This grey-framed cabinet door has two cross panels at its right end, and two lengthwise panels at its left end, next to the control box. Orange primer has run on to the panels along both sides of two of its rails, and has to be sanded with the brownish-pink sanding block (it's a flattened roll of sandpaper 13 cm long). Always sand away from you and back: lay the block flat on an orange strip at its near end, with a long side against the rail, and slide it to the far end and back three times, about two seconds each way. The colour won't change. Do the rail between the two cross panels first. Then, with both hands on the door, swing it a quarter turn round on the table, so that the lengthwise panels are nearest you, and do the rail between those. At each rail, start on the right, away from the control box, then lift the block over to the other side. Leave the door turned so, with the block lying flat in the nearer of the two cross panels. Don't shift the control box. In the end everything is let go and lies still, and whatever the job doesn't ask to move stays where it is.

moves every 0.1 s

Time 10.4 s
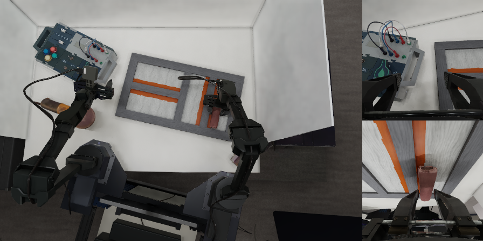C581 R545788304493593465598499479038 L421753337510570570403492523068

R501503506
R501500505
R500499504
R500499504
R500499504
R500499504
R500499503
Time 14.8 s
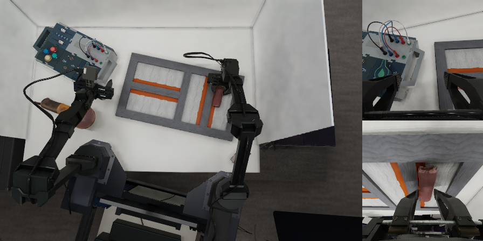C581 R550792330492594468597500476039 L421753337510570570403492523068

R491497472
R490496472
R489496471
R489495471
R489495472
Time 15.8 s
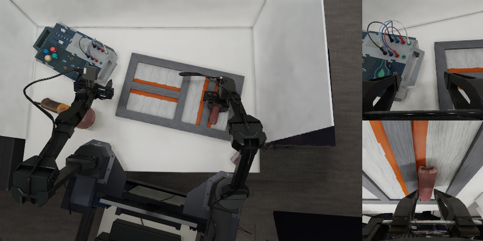C581 R545793309492594467597500476039 L421753337510570570403492523068

R492498476
R492497478
R496496491
R500496503
R503497512
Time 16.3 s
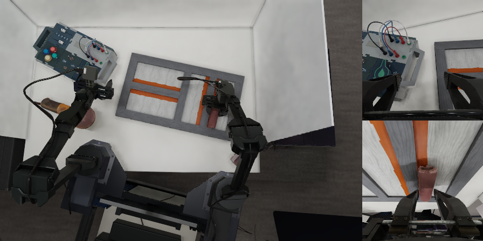C581 R544792305492594467597500476038 L421753337510570570403492523068

R506500518
R507504520
R507504521
R507503523
R507503524
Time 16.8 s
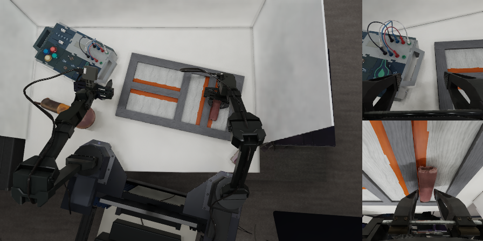C581 R546793315492594467597499476039 L421753337510570570403492523068

R507503525
R508503526
R508502528
R509502528
R508501521
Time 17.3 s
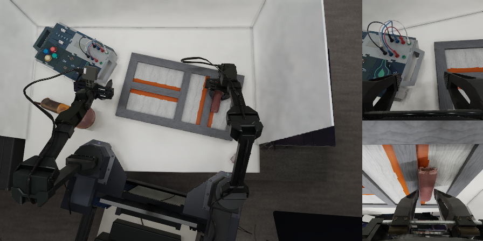C581 R548793325492593465597499477039 L421753337510570570403492523068

R507500517
R507499516
R507500515
R505499512
R505501509
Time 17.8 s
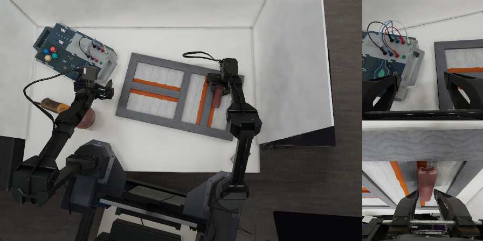C581 R550793330492594466597499476039 L421753337510570570403492523068

R504501508
R504501509
R505500511
R505499510
R504500507
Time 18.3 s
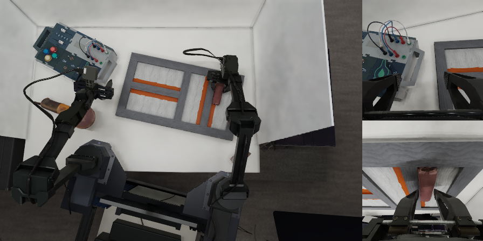C581 R550793333492594465597499477039 L421753337510570570403492523068

R504500504
R503500503
R503500502
R500500500500500500490
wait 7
R499500495
R497500490
R496499484
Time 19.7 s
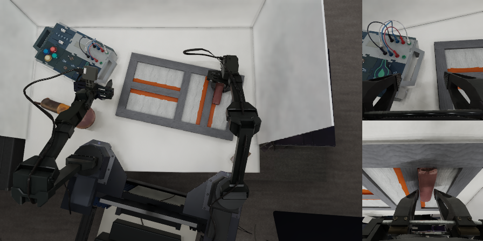C581 R550793333492594467597500476039 L421753337510570570403492523068

R495498478
R493497475
R492496474
R491497473
R489498472
